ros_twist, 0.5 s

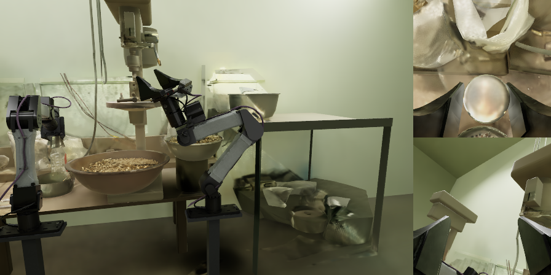R 25 -99 518, -5 38 92, 68 -67 31, 86. L 543 376 230, 89 9 -45, 11 -99 3, 53. Camera -976 -91 474, 96 -20 -18, -21 -98 -1

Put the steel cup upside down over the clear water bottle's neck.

right_twist: {linear: {x: 0.000, y: 0.000, z: 0.000}, angular: {x: 0.00, y: 0.00, z: 0.00}}
right_gripper: {position: 0.087}
left_twist: {linear: {x: -0.002, y: -0.001, z: -0.040}, angular: {x: -0.01, y: 0.00, z: 0.00}}
left_gripper: {position: 0.013}
